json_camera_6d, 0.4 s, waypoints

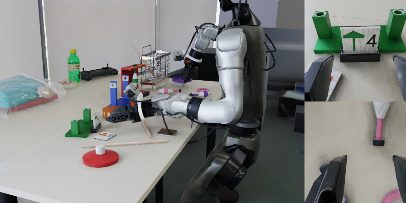R 136 -94 1532, -36 86 37, -7 -42 91, 44. L -125 45 1128, -96 20 19, 14 -25 96, 57. Camera 400, 0 -96 -27
{"right": {"position": [0.136, -0.094, 1.532], "rotation": [-0.929, -0.305, -0.210, -0.068, -0.417, 0.906], "gripper": 0.044}, "left": {"position": [-0.125, 0.045, 1.128], "rotation": [-0.243, -0.947, -0.211, 0.136, -0.249, 0.959], "gripper": 0.057}}

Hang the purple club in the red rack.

{"right": {"position": [0.215, -0.084, 1.511], "rotation": [-0.948, 0.055, -0.314, -0.316, -0.275, 0.908], "gripper": 0.044}, "left": {"position": [-0.125, 0.045, 1.128], "rotation": [-0.243, -0.947, -0.210, 0.136, -0.248, 0.959], "gripper": 0.058}}
